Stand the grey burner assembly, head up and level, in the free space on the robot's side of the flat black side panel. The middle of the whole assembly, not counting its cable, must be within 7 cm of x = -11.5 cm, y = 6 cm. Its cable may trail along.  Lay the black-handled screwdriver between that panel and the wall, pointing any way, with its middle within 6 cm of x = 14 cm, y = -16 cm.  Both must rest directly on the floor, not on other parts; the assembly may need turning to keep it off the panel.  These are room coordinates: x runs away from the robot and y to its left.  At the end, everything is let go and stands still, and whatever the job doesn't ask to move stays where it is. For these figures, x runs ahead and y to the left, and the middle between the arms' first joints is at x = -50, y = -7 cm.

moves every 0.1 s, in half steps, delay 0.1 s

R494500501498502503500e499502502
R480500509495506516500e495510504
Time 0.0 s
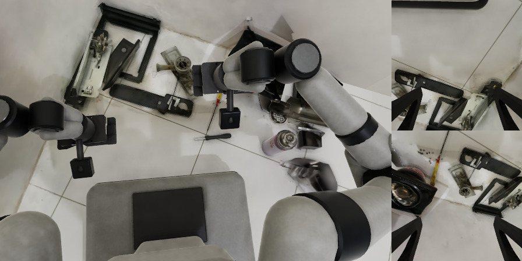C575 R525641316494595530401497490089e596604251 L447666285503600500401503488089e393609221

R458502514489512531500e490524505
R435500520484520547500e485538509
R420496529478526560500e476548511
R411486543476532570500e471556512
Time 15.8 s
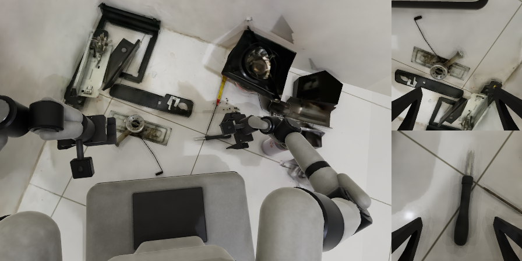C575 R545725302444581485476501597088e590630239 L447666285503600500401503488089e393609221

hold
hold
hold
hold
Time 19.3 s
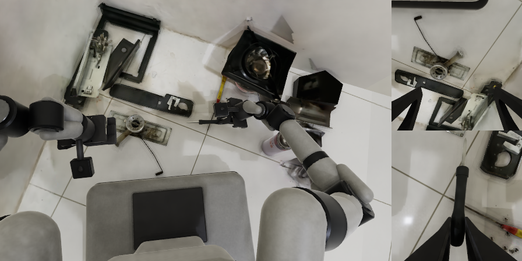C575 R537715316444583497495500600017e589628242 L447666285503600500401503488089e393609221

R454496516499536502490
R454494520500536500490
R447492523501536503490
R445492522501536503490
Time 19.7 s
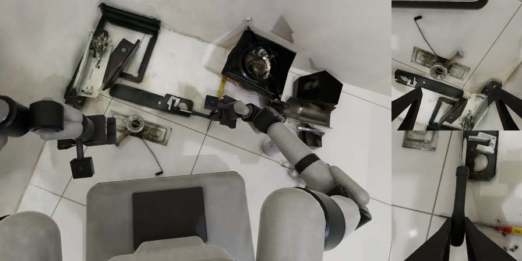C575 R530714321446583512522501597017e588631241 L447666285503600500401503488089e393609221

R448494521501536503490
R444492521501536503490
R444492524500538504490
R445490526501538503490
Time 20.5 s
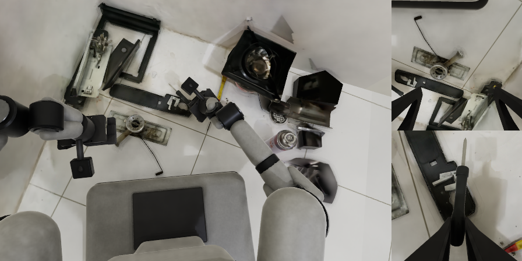C575 R514715333458583537569502573017e570645243 L447666285503600500401503488089e393609221

R489504565502524501490
R492498568504522500490
R496506573504526498490
R495504568504524498490
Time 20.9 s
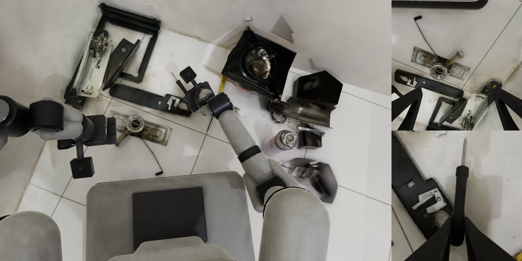C575 R514719345466584543581502559017e558647249 L447666285503600500401503488089e393609221

R488508559504516500490
R494516553504512500490
R501518546504510500490
R497506534504506500490
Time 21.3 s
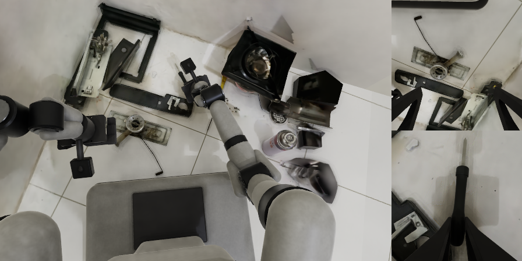C575 R513724353470583547586502551017e548646256 L447666285503600500401503488089e393609221

R495504526
R498508522
R501510517
R499508513
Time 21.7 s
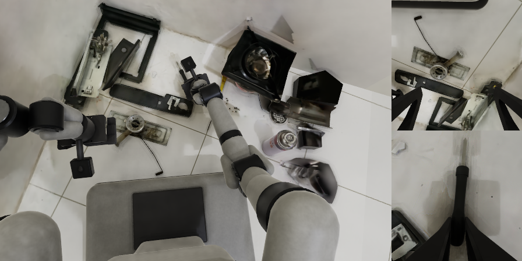C575 R514728356472583548587501549017e544643260 L447666285503600500401503488089e393609221

R497504515
R497500515
R498504511
R498510506
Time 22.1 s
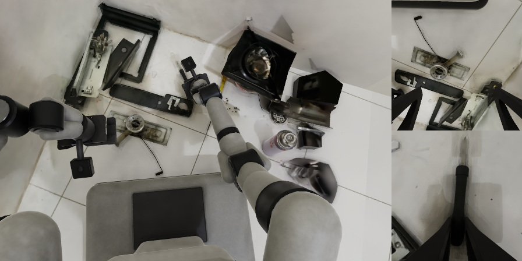C575 R514729358471582549587501550017e542641263 L447666285503600500401503488089e393609221

R500510500
R500500500
R500500500
R503504499
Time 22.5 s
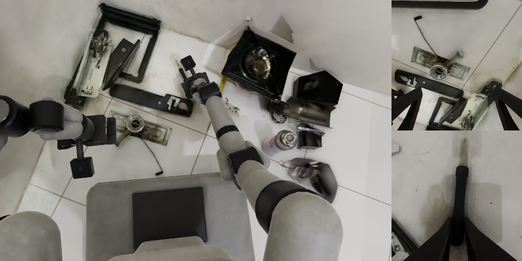C575 R512728358470582549586501550017e541640264 L447666285503600500401503488089e393609221

R507508500
R504502500
R507502500
R503498502
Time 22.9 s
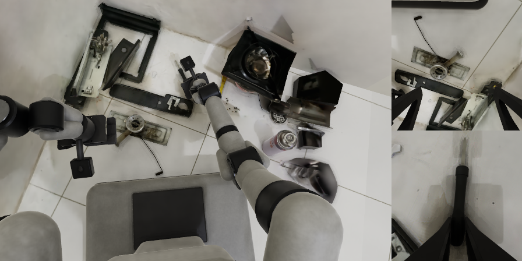C575 R513729358471582549587501550017e541640264 L447666285503600500401503488089e393609221

R503500502
R503500502500500500524
R502498504502500501524
R503500499500500500520
R500500500500500500504
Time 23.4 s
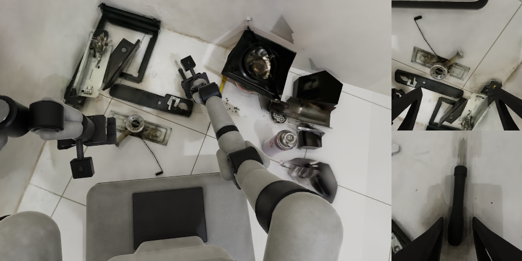C575 R513729359471582549587501550038e541640264 L447666285503600500401503488089e393609221

hold
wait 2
R498492499
R499486497
R499468487500500500505
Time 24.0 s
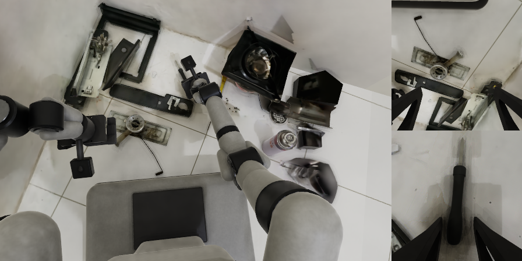C575 R514727359471582549587501550039e543642262 L447666285503600500401503488089e393609221

R496456473499500502505
R493450460499500502514
R495448449498502499512
R490462456497500498511
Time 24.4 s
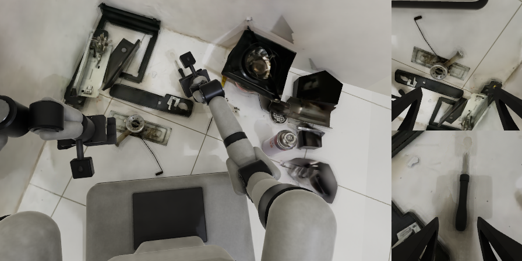C575 R512715354471581550587500550053e550646255 L447666285503600500401503488089e393609221

R490478467497500501506
R497494482
R500506486
R498506492
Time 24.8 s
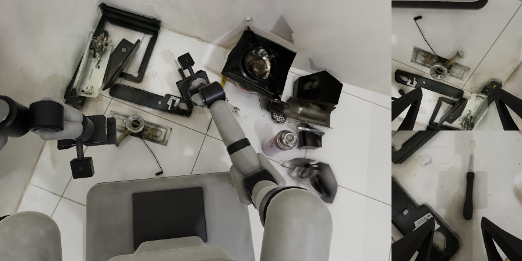C575 R511711351471581550587500550057e553648251 L447666285503600500401503488089e393609221

R500506493
R500506493
R500506493
R499504494
R498502496
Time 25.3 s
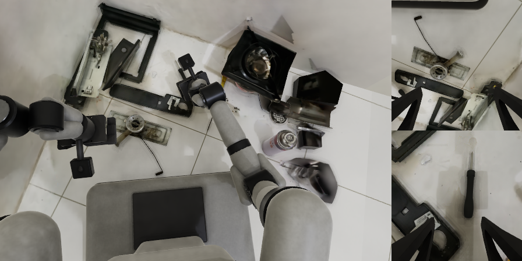C575 R511712350471582549587501549057e553648251 L447666285503600500401503488089e393609221

hold
hold
hold
hold
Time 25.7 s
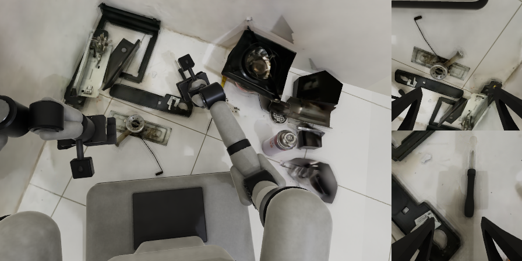C575 R511712350471582549587501549057e553648251 L447666285503600500401503488089e393609221

hold
hold
hold
hold
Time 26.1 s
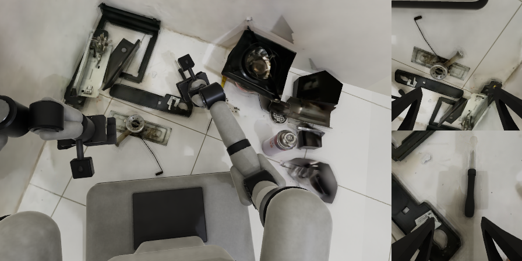C575 R511712349471582549587501549057e553648251 L447666285503600500401503488089e393609221

hold
hold
hold
hold
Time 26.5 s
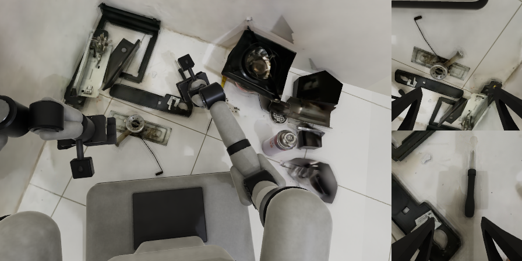C575 R511712349471582549587501549057e553648251 L447666285503600500401503488089e393609221

done
